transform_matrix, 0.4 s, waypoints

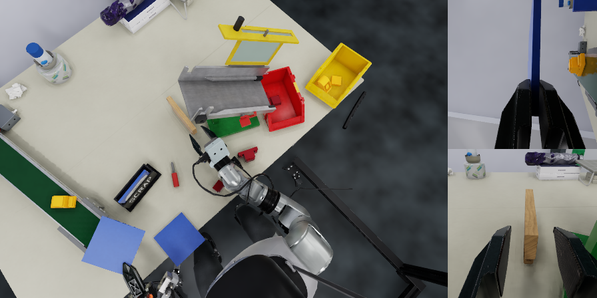R 377 -123 85, 100 3 -2, 3 -100 0, 37. L 194 201 145, 97 -13 21, 23 11 -97, 6. Camera 136 -33 823, 21 -16 -96, -60 -80 0
right matrix: 0.020 0.029 0.999 0.377 0.005 -1.000 0.029 -0.123 1.000 0.004 -0.020 0.085; gripper: 0.037
left matrix: -0.107 0.229 0.968 0.194 -0.985 0.108 -0.135 0.201 -0.135 -0.967 0.214 0.145; gripper: 0.006

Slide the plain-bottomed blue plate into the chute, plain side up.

right matrix: 0.019 0.028 0.999 0.377 0.005 -1.000 0.028 -0.123 1.000 0.004 -0.019 0.085; gripper: 0.038
left matrix: -0.244 0.235 0.941 0.237 -0.955 0.111 -0.275 0.169 -0.169 -0.966 0.197 0.169; gripper: 0.000
